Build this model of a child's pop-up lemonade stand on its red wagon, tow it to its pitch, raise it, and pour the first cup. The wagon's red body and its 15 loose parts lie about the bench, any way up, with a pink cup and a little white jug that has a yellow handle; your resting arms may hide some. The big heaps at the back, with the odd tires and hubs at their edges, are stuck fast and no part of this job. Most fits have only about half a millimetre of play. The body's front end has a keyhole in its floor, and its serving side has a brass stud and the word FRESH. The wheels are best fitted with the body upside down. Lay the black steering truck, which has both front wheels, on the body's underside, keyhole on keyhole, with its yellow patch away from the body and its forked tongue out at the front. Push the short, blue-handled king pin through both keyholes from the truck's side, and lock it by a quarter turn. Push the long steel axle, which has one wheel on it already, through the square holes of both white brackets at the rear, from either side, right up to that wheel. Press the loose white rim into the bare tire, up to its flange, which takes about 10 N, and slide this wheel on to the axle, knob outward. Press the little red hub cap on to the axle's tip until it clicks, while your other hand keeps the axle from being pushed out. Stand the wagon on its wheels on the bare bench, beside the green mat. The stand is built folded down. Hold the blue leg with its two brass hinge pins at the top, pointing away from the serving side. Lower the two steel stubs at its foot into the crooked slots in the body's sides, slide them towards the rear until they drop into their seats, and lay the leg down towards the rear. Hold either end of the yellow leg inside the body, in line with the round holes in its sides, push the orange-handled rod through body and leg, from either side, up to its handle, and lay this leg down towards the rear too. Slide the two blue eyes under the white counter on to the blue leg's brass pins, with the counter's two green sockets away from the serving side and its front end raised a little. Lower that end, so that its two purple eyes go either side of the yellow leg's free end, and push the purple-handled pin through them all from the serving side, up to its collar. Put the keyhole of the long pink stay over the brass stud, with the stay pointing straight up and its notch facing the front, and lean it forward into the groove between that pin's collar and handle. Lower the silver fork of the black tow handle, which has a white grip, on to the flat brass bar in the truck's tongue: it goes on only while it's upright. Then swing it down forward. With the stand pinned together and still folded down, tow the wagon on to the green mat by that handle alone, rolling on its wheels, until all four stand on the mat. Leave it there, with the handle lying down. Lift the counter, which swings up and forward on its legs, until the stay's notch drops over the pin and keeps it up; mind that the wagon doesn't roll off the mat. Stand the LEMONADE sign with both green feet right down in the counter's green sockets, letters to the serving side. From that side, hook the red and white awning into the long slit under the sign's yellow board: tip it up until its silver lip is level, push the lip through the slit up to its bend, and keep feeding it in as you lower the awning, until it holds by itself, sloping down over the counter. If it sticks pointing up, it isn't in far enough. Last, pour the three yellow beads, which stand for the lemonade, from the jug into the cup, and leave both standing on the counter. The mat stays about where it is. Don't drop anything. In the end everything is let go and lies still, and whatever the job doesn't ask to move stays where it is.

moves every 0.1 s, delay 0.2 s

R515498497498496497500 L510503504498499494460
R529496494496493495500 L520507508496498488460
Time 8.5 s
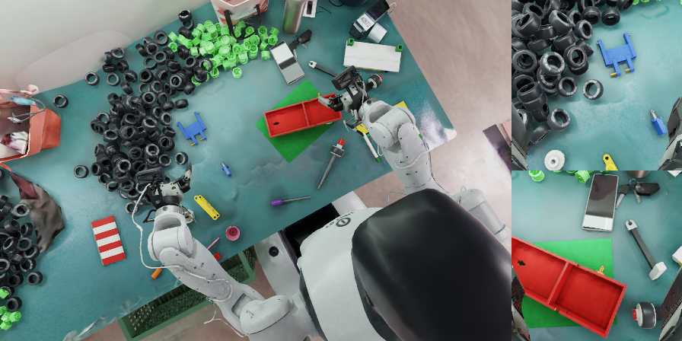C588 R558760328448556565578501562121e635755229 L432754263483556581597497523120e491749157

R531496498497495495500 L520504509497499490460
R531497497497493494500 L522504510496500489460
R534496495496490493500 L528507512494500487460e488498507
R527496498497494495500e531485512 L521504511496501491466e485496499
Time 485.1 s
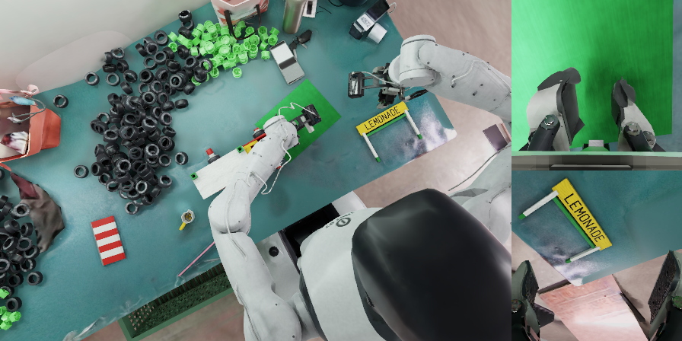C588 R594755320499600500503500600100e662687282 L536813297527595516550500414026e482716226

hold
hold
hold
hold
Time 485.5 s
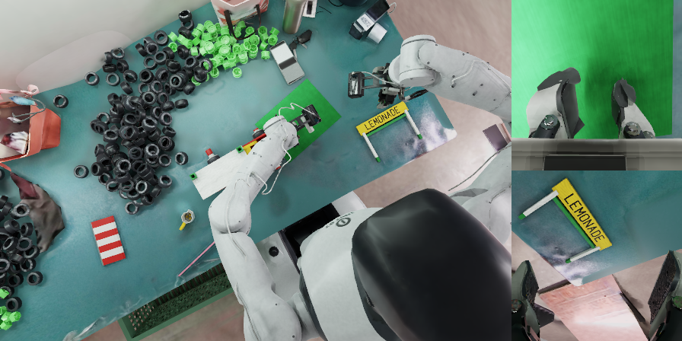C588 R594755320499600500503500600100e662687282 L535814296527595516550500413026e482716226

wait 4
R497510501506497496511
R494519502512494492511
R490523496512491492506
R489521496512490493500
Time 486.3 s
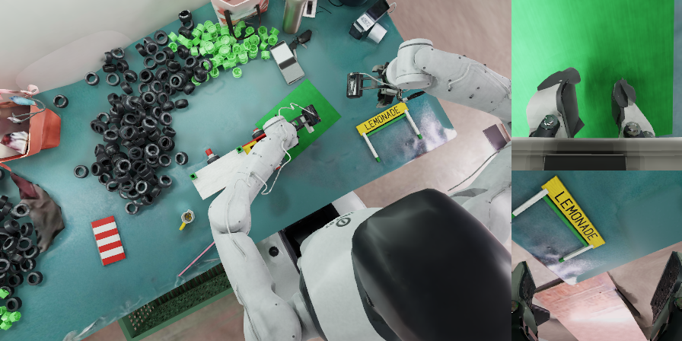C588 R593758321504599510499490599109e661687283 L535814296527595516550500414026e482717226

R490519497512489494500e489496508
R490517498512488496500e490494507
R490512500512486497500
R489511499512486498500
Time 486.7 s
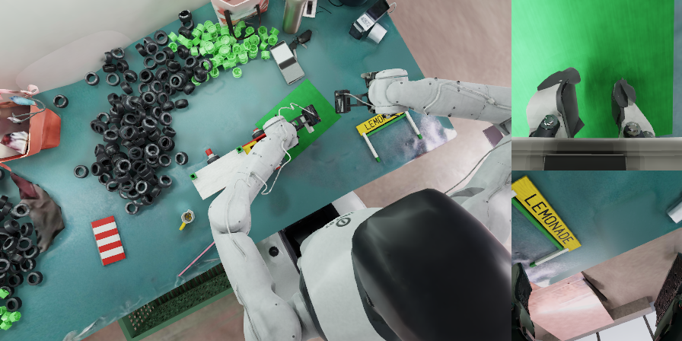C588 R590765321510596528486474595110e657687286 L535814296527595516550500414026e482717226

R488511496510485500500
R488512493509484500500
R488511492508485501500
R487512490507484502500
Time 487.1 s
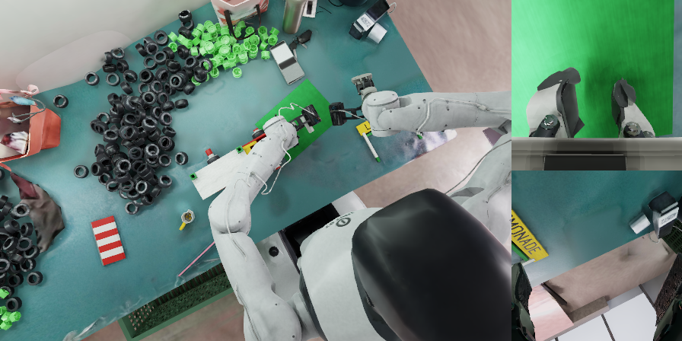C588 R584769323502587549463455582110e657688286 L535814296527595516550500414026e482717226

R486511489506484503500
R486511486505484503500e505502497
R485510484505483503500
R484509484504483504500
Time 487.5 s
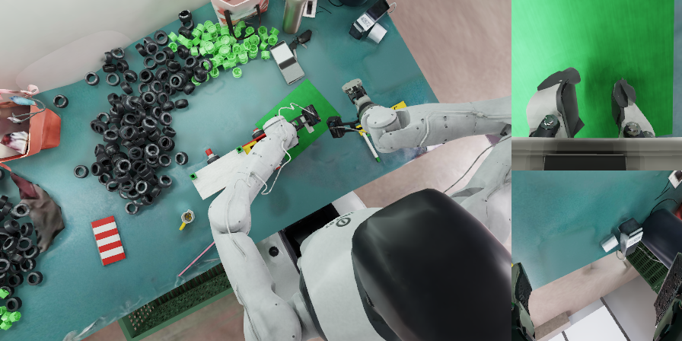C588 R577772319485581557448445565110e659690285 L535814296527595516550500414026e482717226

R484509481503483505500
R485510479503484504500
R485511476502484504500
R484510475501483505500
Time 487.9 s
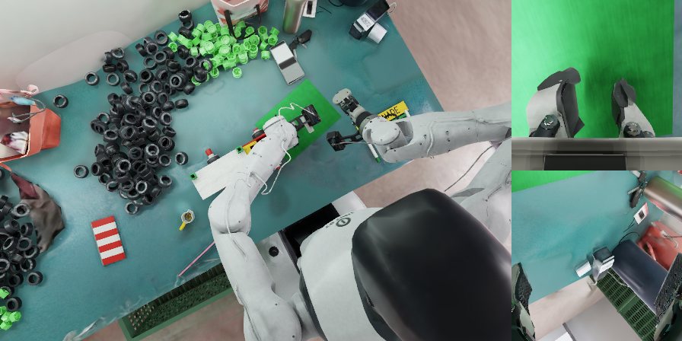C588 R570774313465575557438436546110e661691283 L535814296527595516550500414026e482717226

R484511473500483505500
R484511471500483505500
R484511469499484505500e503508496
R484512469499485505500e501508498
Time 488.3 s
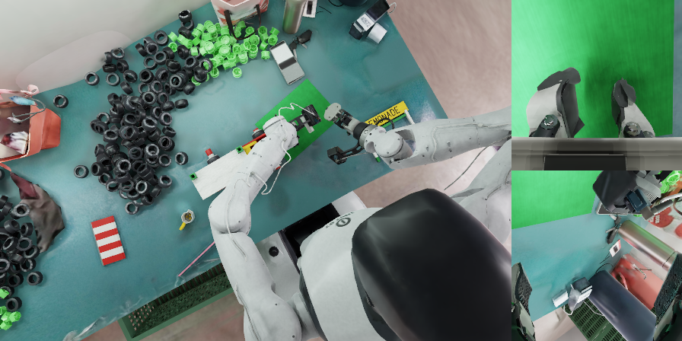C588 R561777302445569547434430527110e663693281 L535814296527595516550500414026e482717226

R490509479499490503500
R490509478498491502500
R484510473499489504500
R484511471498489503500
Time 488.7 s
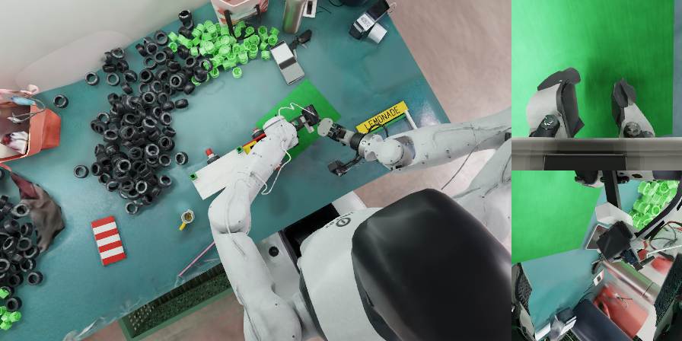C588 R555780292434566536435426516110e662695282 L535814296527595516550500414026e482717226

R484514471498491502500
R481514472499493502500
R482516472499493501500
R488510480499495501500
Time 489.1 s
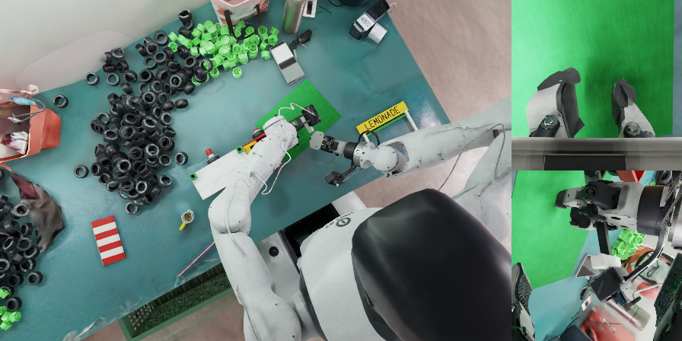C588 R548784281427563526437423509110e656699285 L535814296527595516550500414026e482717226

R490509486
R488509488
R488509487
R491507489e492512500
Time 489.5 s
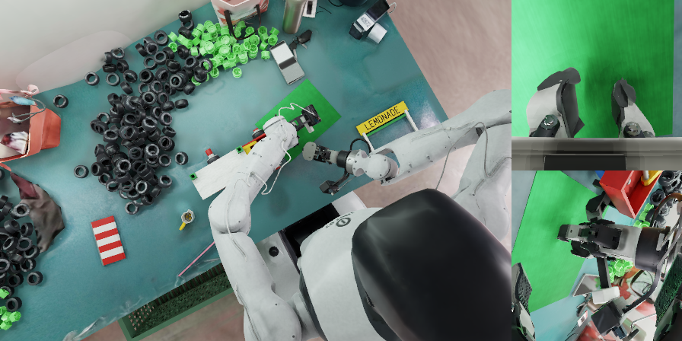C588 R543788275425562523437422507110e649703288 L535814296527595516550500414026e482717226

R493506491499499500500e495510499
R495505492
R495504494
R495504494
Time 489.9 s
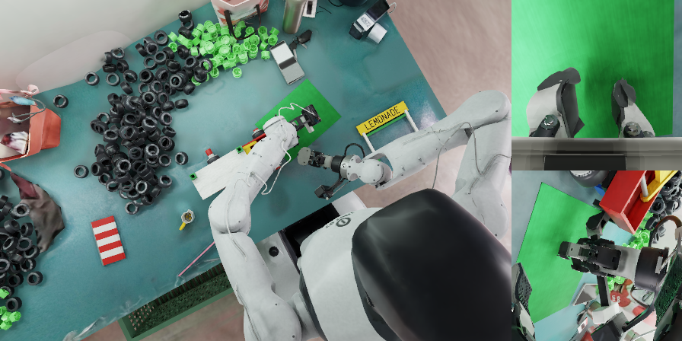C588 R540790271425562522437422507110e645707289 L535814296527595516550500414026e482717226

R495504495
R495504495
R496503496
R498502497
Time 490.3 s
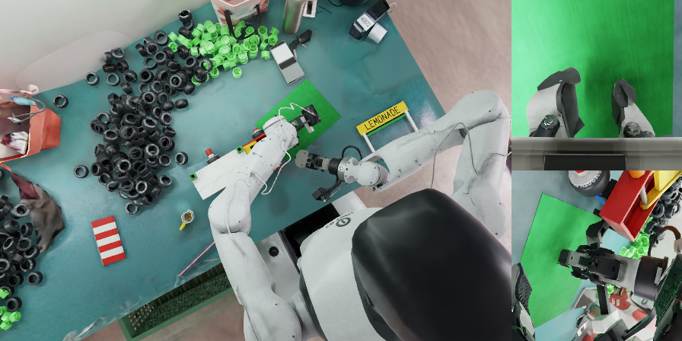C588 R538791270425562522437422506110e642709290 L535814296527595516550500414026e482717226

hold
hold
hold
L500500500500500500484
L500500500500500500484
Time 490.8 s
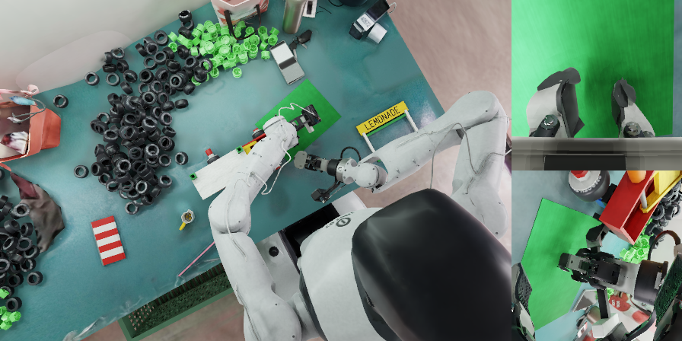C588 R537792269425562522437422507110e641710290 L535814296527595516550500414026e482717226

L500500500500500500489
hold
hold
hold
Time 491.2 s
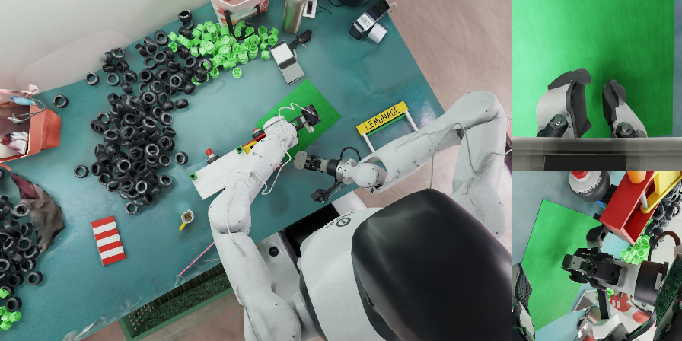C588 R537792269425563521437422507110e641710290 L535814296527595516550500414010e482716226

hold
L501498501
L502496501
L502494502
L503494502
L502496501
L502498501
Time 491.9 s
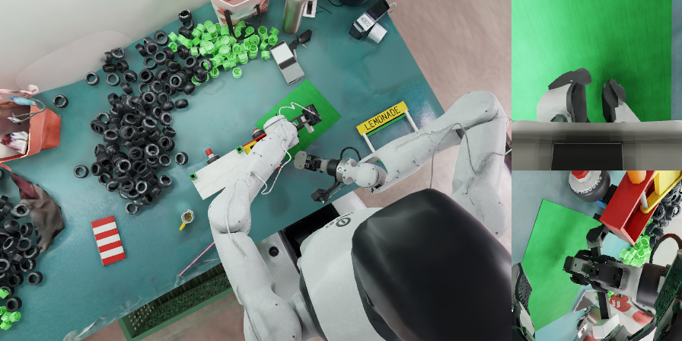C588 R537792269425563521437422507110e641710290 L536812297527595515550500414010e482716226

hold
hold
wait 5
L500500500500500500516
L500500500500500500516
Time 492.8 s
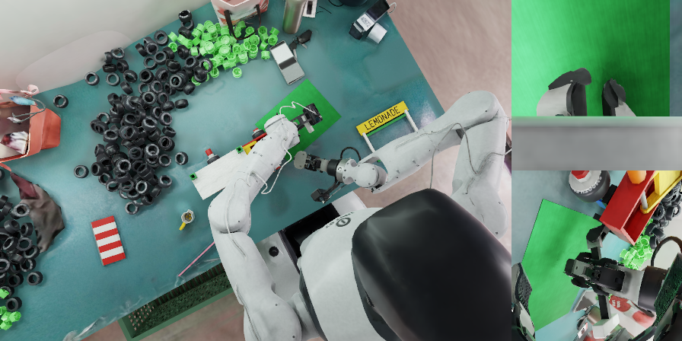C588 R537792269425563521437422507110e641710290 L536812297527595516550500414010e482716226

L500500500500500500511
hold
hold
hold
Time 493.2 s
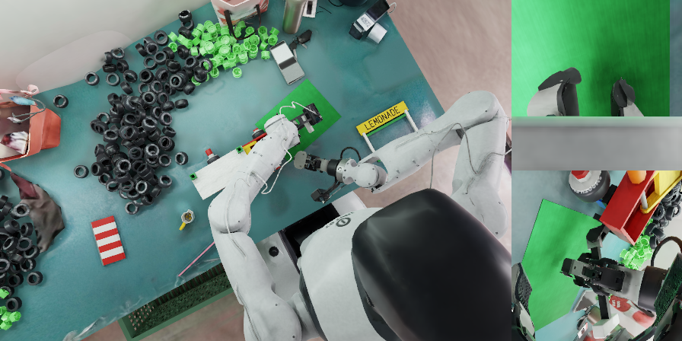C588 R537792269425563521437422507110e641710290 L536812297527595516550500414025e482716226

hold
L500493500499500502500
L500486500498500503500
L502479502498501502500
L502478502498501503500
L502478502498501503500
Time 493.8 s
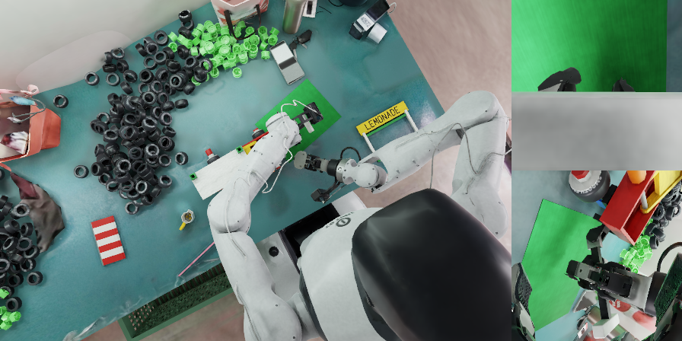C588 R537792269425563521437422507110e641710290 L536807297524596513550499414025e482713227

L503478501498501503500
L501482502498500502500
L502486502499500501500
L501493501
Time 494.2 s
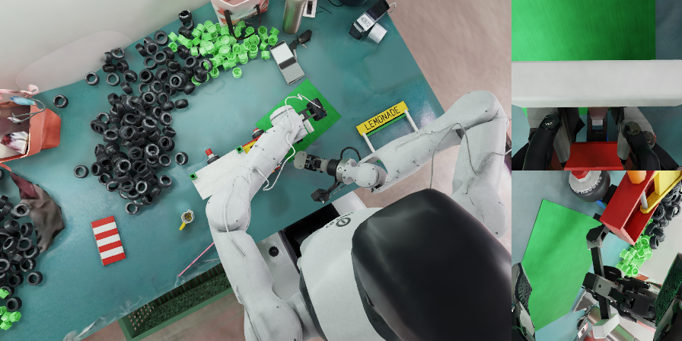C588 R537792269425563521437422507110e641710290 L536799297519598509550498414025e482710229

L501498500
hold
hold
hold
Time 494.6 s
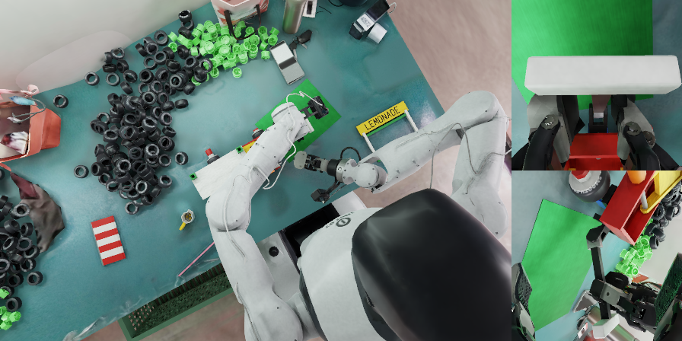C588 R537792269425563521437422507110e641710290 L536797298519598509550498413025e482708230

hold
L499499498
L497497497
L497498498500500501475
L499499500500500500475
L500500500500500500487
L500500500500500500488
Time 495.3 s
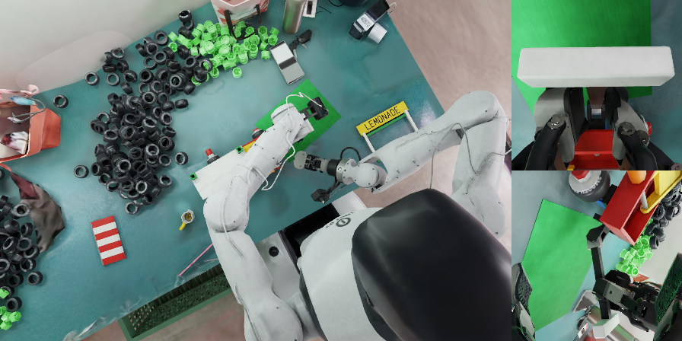C588 R537792269425563521437422507110e641710290 L535797297519598509550498413013e480708229

L500500500500500500488
L500500500500500500488
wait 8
L499498500501500497490
L498497499503500495490
L497496498504500493490
L497496497504500492490
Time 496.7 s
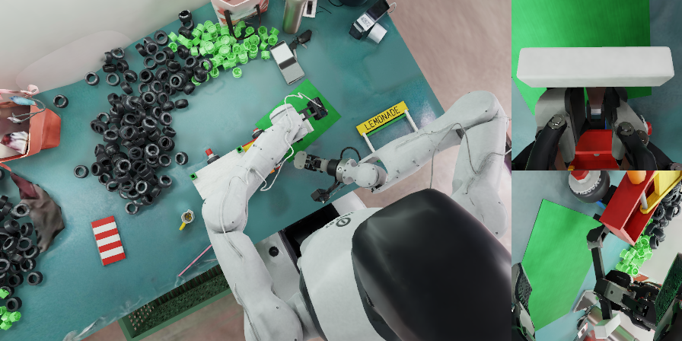C588 R537792269425563521437422507110e641710290 L535796297522597511550498413012e478708228

L496495497505500491490
L496495497505500491490
L497497497503500494490
L497498497503500494490
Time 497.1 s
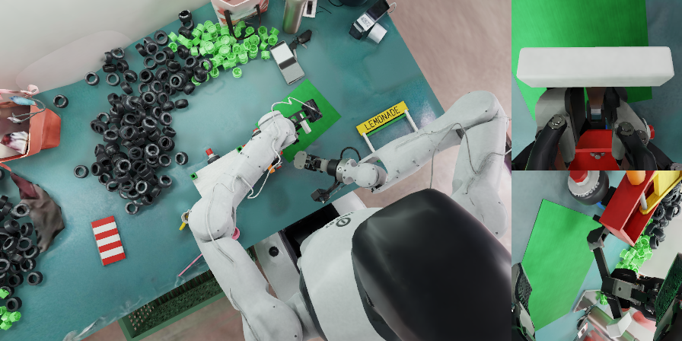C588 R537792269425563521437422507110e641710290 L533794296534592518550498413012e470709223

L497497497504500491490
L495498496504500492490
L494498496504500492490
L495498496504500491490
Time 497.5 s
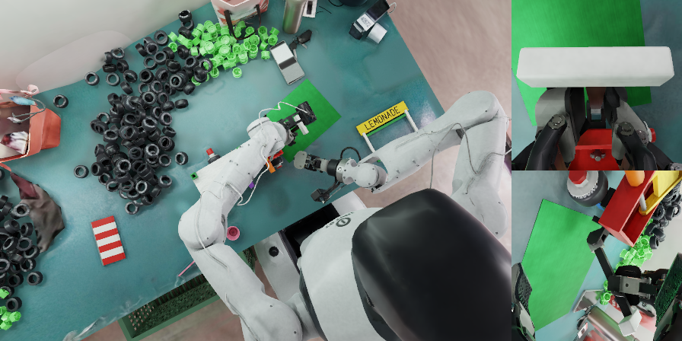C588 R537792269425563521437422507110e641710290 L532793295543587523550498413012e465710217

L495499496504500492490
L495499496504500492490e491509483
L494498496504500491490
L495499497503499494490
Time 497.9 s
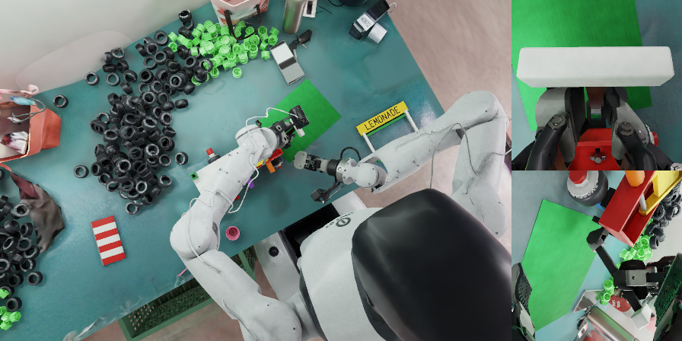C588 R537792269425563521437422507110e641710290 L530791294554579528549498413012e460712212

L495500496503499495490
L496499496504500493490
L496501497502500495490
L498502498
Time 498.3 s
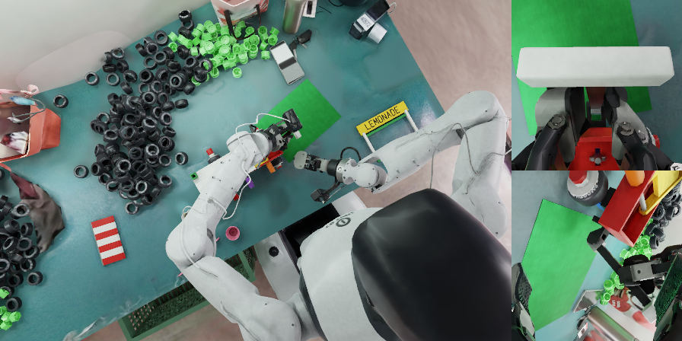C588 R537792269425563521437422507110e641710290 L529790293562572533549498413012e458714207

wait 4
L500502499
L500502500
L500502500
L499502500
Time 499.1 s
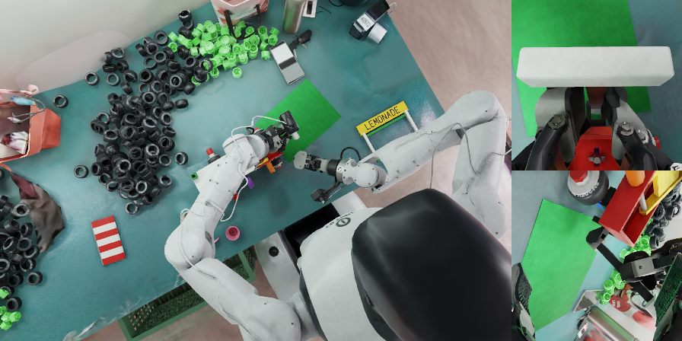C588 R537792269425563521437422507110e641710290 L528790293563571533549497413012e457715206

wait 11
L501502501498500504490
L503503502496500507490
L505504503494500511490
L506504503493500512490
L507504503493501513490
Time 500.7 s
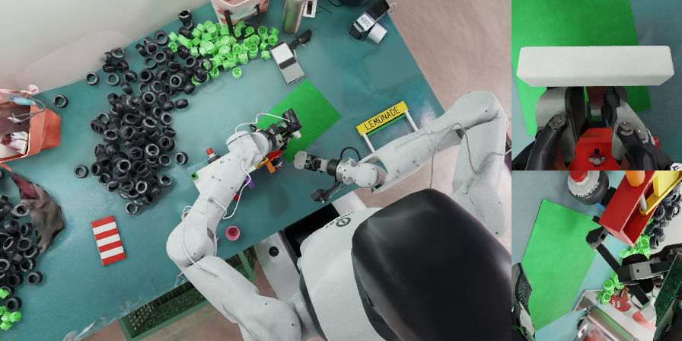C588 R537792269425563521437422507110e641710290 L530791294556578529550497413012e460714210

L507505504493501513490
L507505504493501512490
L507505504493500512490
L507505504493500512490
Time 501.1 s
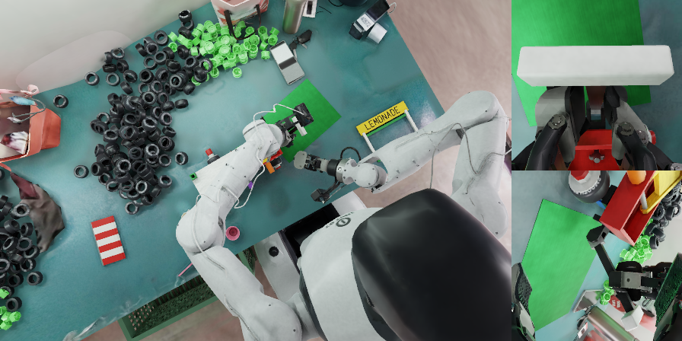C588 R537792269425563521437422507110e641710290 L532794295541589520550497413012e467711219

L507506504493501512490
L506506504494501511490
L505505503495501510490e527502514
L503502502497500506490e517503507
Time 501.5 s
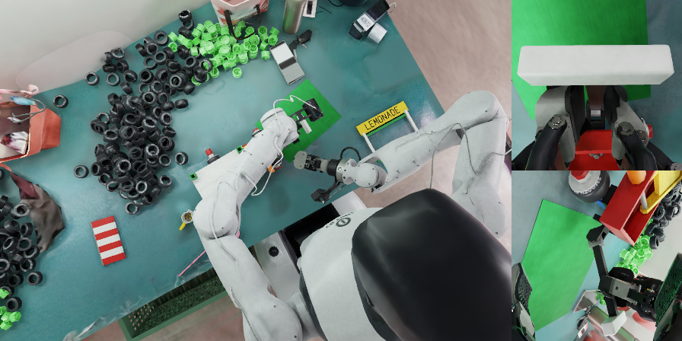C588 R537792269425563521437422507110e641710290 L535796296524596510550497413012e477710226

L503503502497499505490
L503504503495500507490
L503503502496500506490
L502503502497500506490
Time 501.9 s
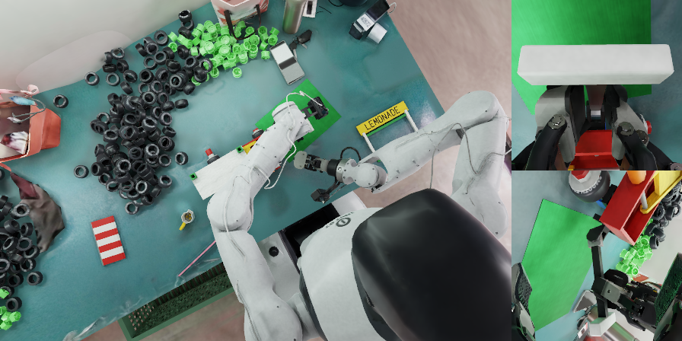C588 R537792269425563521437422507110e641710290 L536798297514599504550496413012e485711230

L502503503496500507490
L502502502498500505490
hold
hold
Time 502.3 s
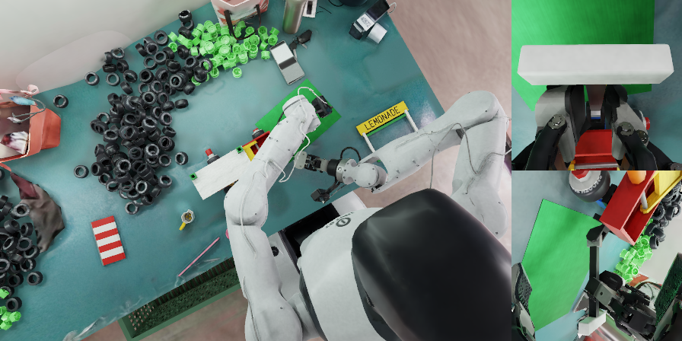C588 R537792269425563521437422507110e641710290 L537800297506600499550497414012e493710233

hold
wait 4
L501502501500500499506
L503505502
L503506501
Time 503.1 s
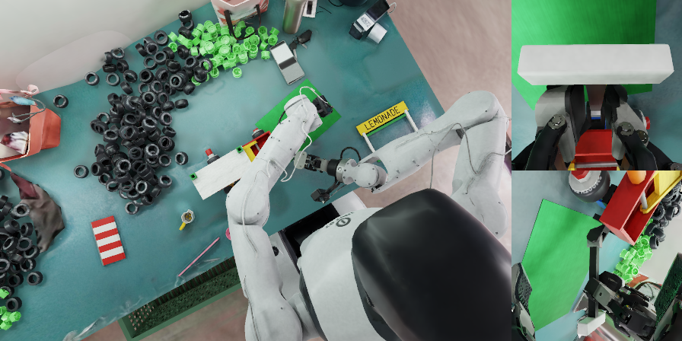C588 R537792269425563521437422507110e641710290 L537800298506600500550497414012e494710233

L503507501501500499500
L503508501
L502507500500500498500
L501508500
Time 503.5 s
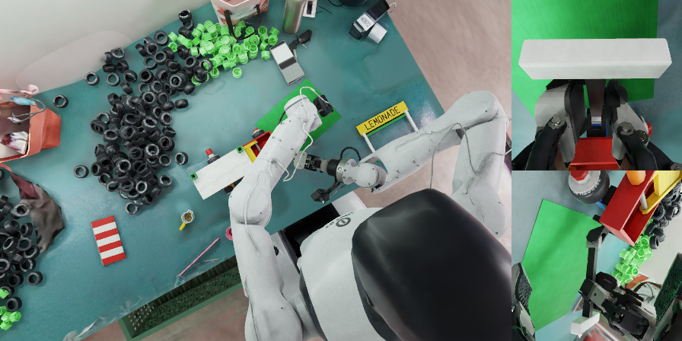C588 R537792269425563521437422507110e641710290 L538802299508600501550497414013e496711233

L501508500501500499500
L501508499
L500508499500500499500
L500509499
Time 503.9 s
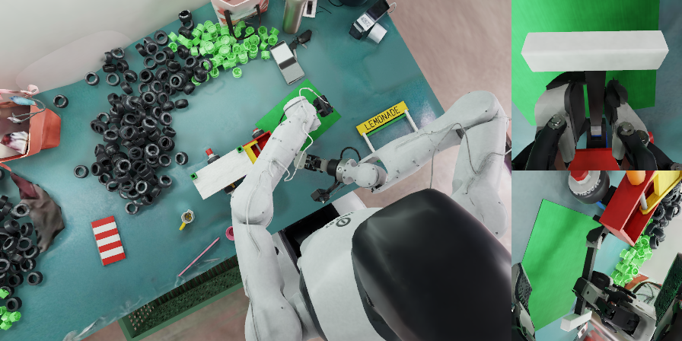C588 R537792269425563521437422507110e641710290 L539805299510600502550497413013e497712233

L500509499500500499500
L499509499
L499509499500499499500
L499508499501499499500
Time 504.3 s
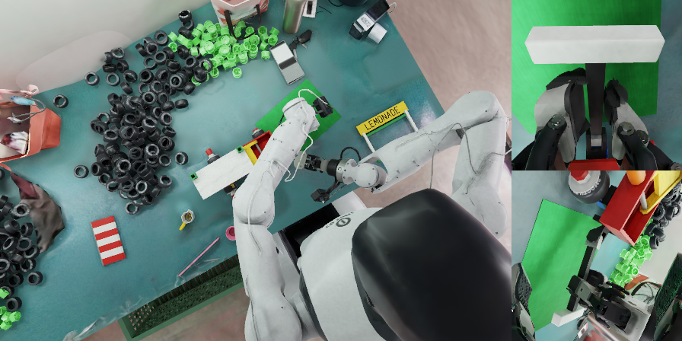C588 R537792269425563521437422507110e641710290 L540807299512599503550496413013e498713233

L498509498
L498510497500500499500
L497509497
L497509497500500499500
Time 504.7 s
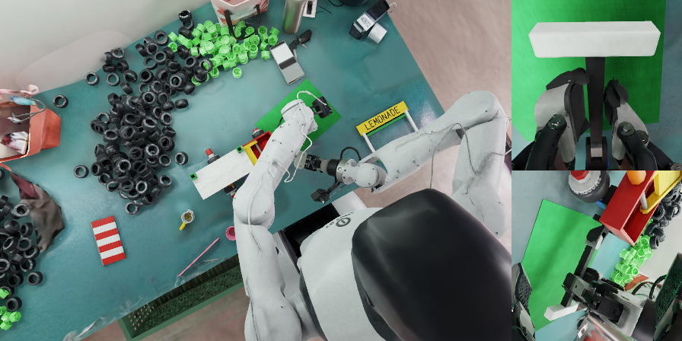C588 R537792269425563521437422507110e641710290 L540810299514599504550497413013e498714232

L497510498
L496509497
L496506497
L498504498
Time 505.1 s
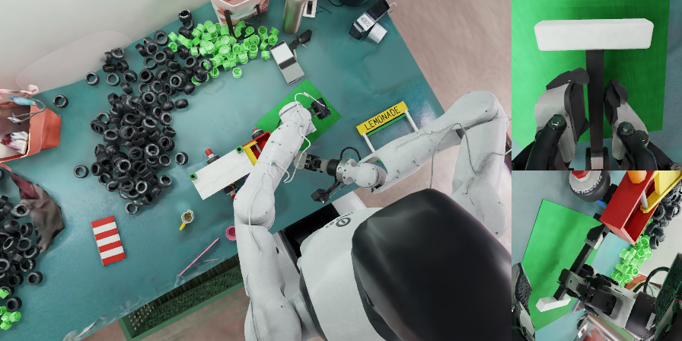C588 R537792269425563521437422507110e641710290 L539812299515599505550497413013e498715232

L498503498
L499502498
L499501499
L499501499
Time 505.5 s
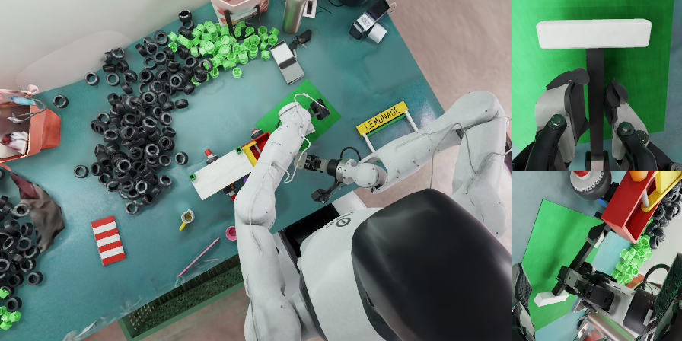C588 R537792269425563521437422507110e641710290 L539813299515599505550497413013e499716231

L499501499
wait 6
L500503499500500499490
L500506499
L500506499
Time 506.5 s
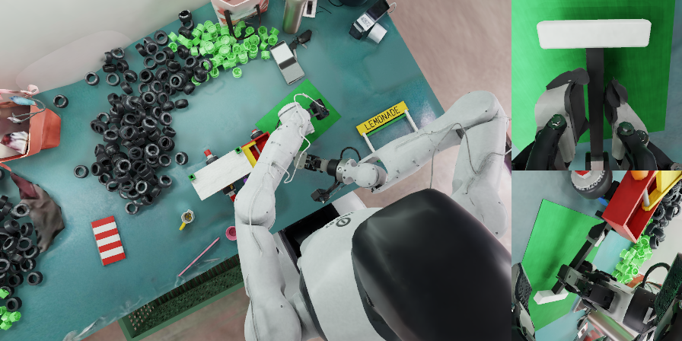C588 R537792269425563521437422507110e641710290 L539813299515599504550496413013e499716231

L500503500500500500514
L500501500500500500514
L501500500500500500511
hold
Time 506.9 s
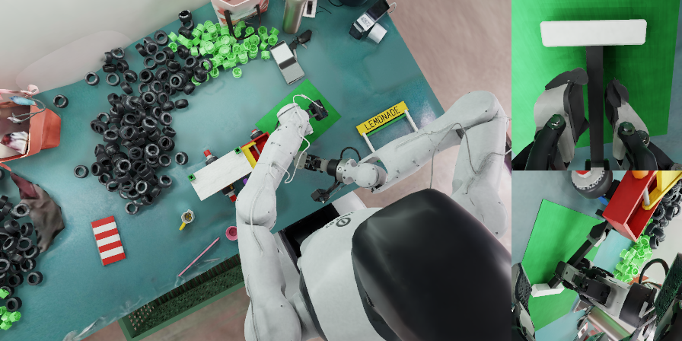C588 R537792269425563521437422507110e641710290 L538815298515599504550496413023e499717231

hold
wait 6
L496481501501500500500
L492461502502501500500
L483450513507504500500
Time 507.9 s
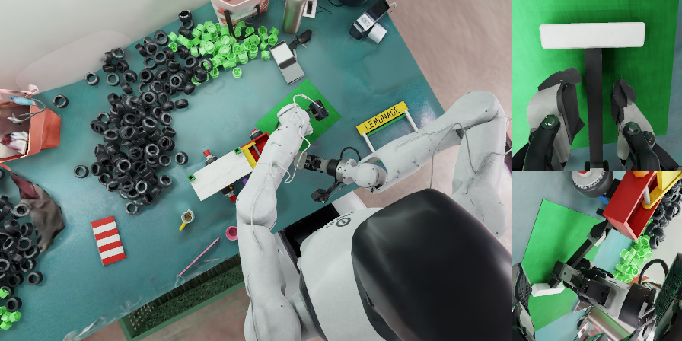C588 R537792269425563521437422507110e641710290 L538814298515599504550496414025e498716231

L479449520511505501500
L473450522513506503500
L473450522513508504500e467482492
L471450517512508507500e471482491
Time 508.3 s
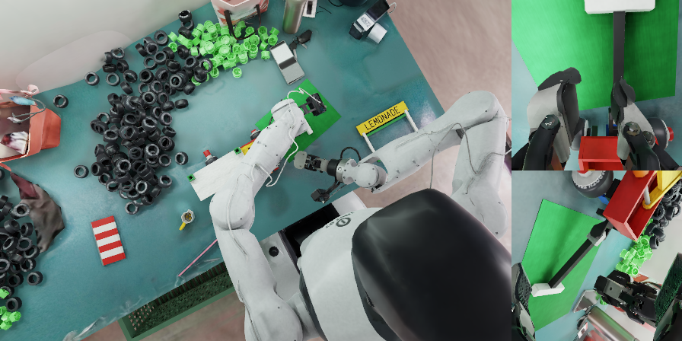C588 R537792269425563521437422507110e641710290 L530793304513598516545509411025e481707230

L472449511510508508500
L467455499505507513500
L461460490501504517500
L465478483499502514500
